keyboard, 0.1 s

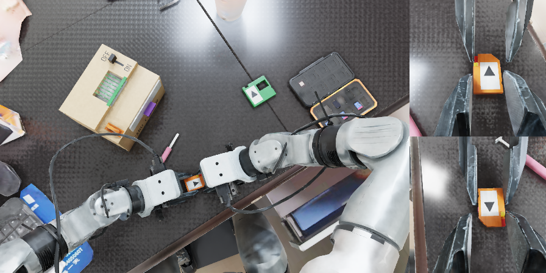R -9 694 56, -72 65 -24, -31 1 95, 29. L -37 700 50, 80 54 26, 32 -1 -95, 26. Camera 720, -1 98 20, 100 1 0

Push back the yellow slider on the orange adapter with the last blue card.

R> d2 w1 L> x26
